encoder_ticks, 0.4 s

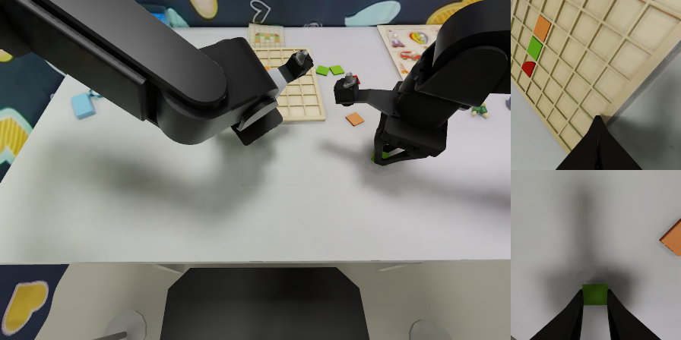R joints -100 48 114 -129 -90 -15 72, 413 -177 21, -2 0 -100, 90 -44 -2, 23. L joints 98 -15 -122 127 75 65 -60, 497 40 19, 53 0 -85, -70 -56 -44, 0. Torso joints 179. Base. Camera 217 25 320, 49 0 -87, 0 -100 0
915,2597,3349,584,1023,1878,2869,23,3160,1881,664,3497,2901,2790,1367,0,179,0,0,2048

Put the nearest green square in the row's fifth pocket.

901,2561,3331,707,1009,2025,2881,19,3158,1879,663,3493,2906,2786,1364,0,179,0,0,2048
